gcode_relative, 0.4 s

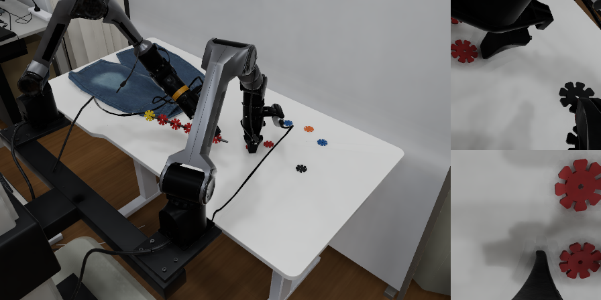R 398 -149 13, 2 1 -100, -66 -75 -2, 50. L 280 -108 107, 7 -83 -55, -74 -42 53, 2. Camera -344 -717 794, 56 51 -66, 67 -74 0

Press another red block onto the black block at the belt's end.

T1 G91 G1 X0.5 Y-0.1 Z2.1 A-0.1 B0.3 C0.1 S10.0
T2 G91 G1 X0.0 Y0.0 Z0.0 A0.0 B0.0 C0.0 S0.0
